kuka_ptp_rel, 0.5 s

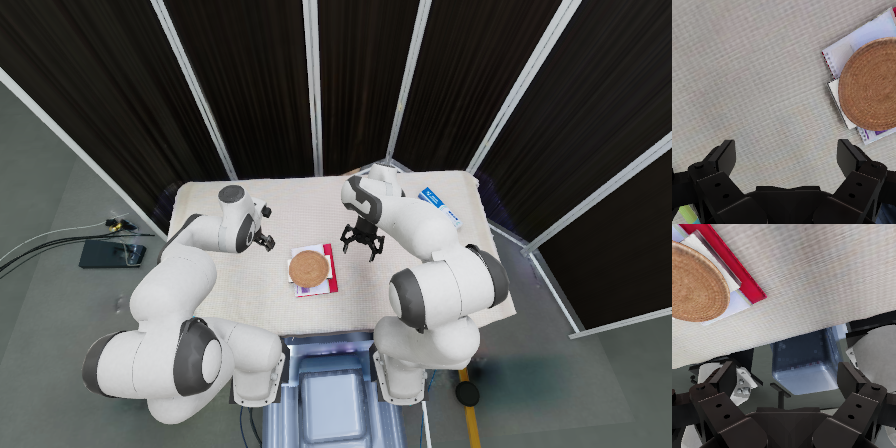R joints -12 -6 24 -139 22 99 -23, 307 -102 207, -57 22 -79, -36 -93 -1, 85. L joints -13 -28 15 -161 9 133 -31, 352 253 203, 1 -1 -100, -35 -93 0, 85. Camera -134 -10 1260, 47 -1 -88, -1 -100 1

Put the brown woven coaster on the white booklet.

R: PTP_REL {A1 -0.03, A2 -0.12, A3 -0.13, A4 -0.13, A5 0.29, A6 -0.16, A7 -0.35}
R: GRIP(84.8)
L: PTP_REL {A1 -0.22, A2 0.11, A3 0.32, A4 0.35, A5 -0.14, A6 -0.45, A7 0.33}
L: GRIP(85.0)
